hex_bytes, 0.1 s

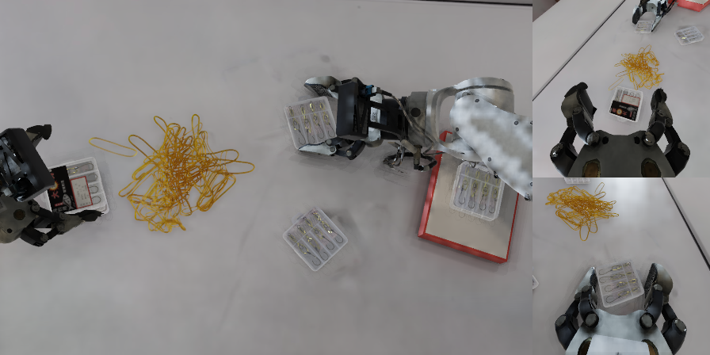R 179 866 335, -90 42 13, 6 -17 98, 87. L -125 778 215, 71 42 57, 56 16 -81, 101. Camera 883, 14 95 27, 99 -14 0

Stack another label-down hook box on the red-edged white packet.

82980B7E98008008008047FD7FD7FE80080080027A
